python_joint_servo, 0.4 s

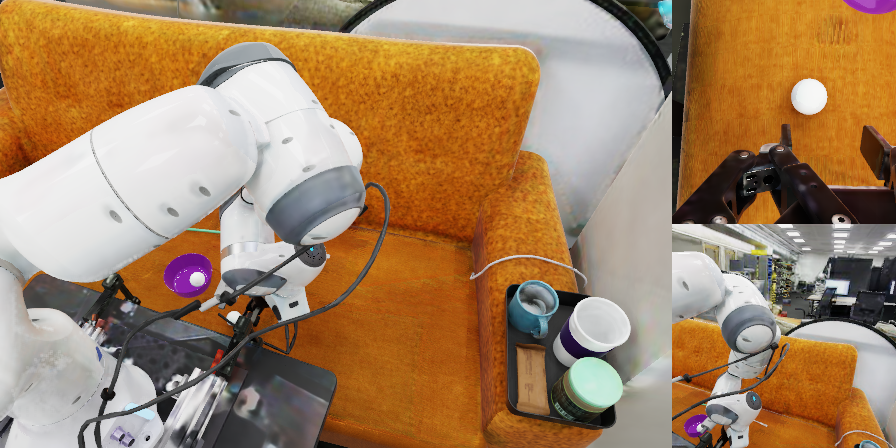R joints -46 72 22 -127 26 178 22, 337 -29 92, -4 47 -88, 100 8 0, 54. Camera -74 -383 1065, 57 20 -79, 33 -94 0
arm.servo_j([-0.811, 1.261, 0.385, -2.222, 0.454, 3.109, 0.388])
arm.gripper.move(0.054)

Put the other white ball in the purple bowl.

arm.servo_j([-0.799, 1.259, 0.388, -2.241, 0.457, 3.114, 0.375])
